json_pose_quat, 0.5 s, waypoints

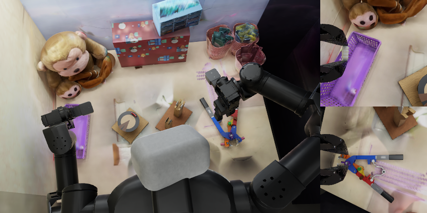R 342 -277 172, -5 -14 -99, 34 -93 11, 26. L 421 400 135, 30 11 -95, -92 -23 -32, 35. Camera 6 15 1266, 35 -2 -93, -10 -99 -2
{"right": {"position": [0.342, -0.277, 0.172], "rotation": [0.063, 0.983, 0.170, -0.038], "gripper": 0.026}, "left": {"position": [0.421, 0.400, 0.135], "rotation": [0.135, -0.780, 0.605, -0.087], "gripper": 0.035}}

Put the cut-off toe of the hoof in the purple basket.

{"right": {"gripper": 0.027}, "left": {"position": [0.421, 0.403, 0.084], "rotation": [0.145, -0.773, 0.614, -0.069], "gripper": 0.025}}
